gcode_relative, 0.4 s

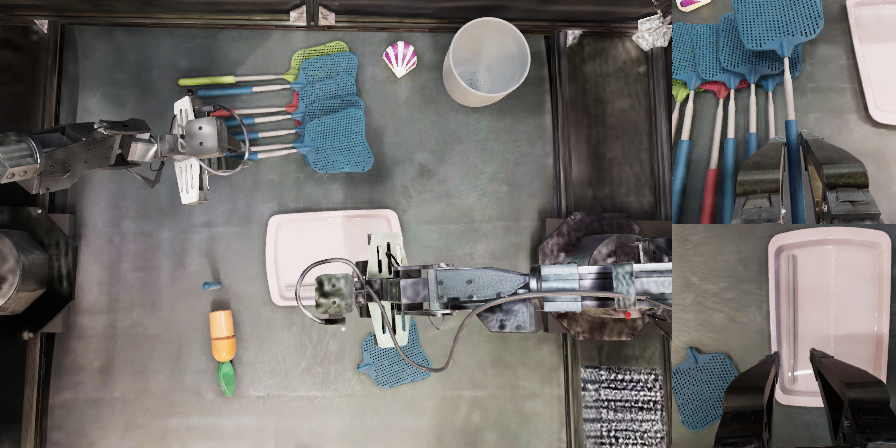R -20 -73 77, -2 35 -94, 100 5 0, 25. L 183 104 50, 7 -75 -66, -100 -8 0, 11. Camera 0 -9 854, 10 -4 -99, 1 -100 4

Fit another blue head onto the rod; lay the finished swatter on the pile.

T1 G91 G1 X0.0 Y0.0 Z0.0 A0.0 B0.0 C0.0 S25.7
T2 G91 G1 X-0.5 Y0.9 Z-0.1 A0.0 B0.0 C0.0 S0.0
